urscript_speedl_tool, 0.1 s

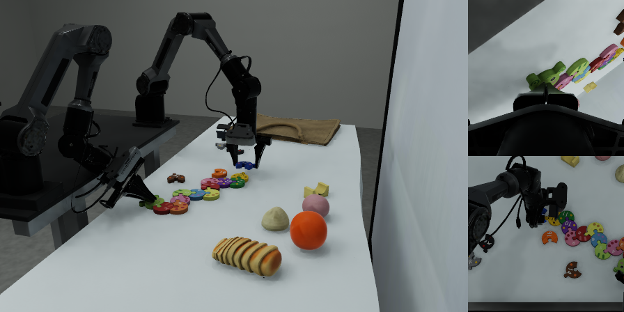R -208 435 899, 79 61 1, 42 -56 72, 0. L 35 420 1102, 0 100 0, 95 -1 -32, 59. Camera 459, 0 34 94, 100 0 0

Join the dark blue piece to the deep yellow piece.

speedl(in_tool([0.000, 0.000, 0.000, 0.00, 0.00, 0.00]), a=5) # right
rq_move(255) # right
speedl(in_tool([-0.004, 0.000, 0.015, 0.00, 0.00, 0.00]), a=5) # left
rq_move(209) # left
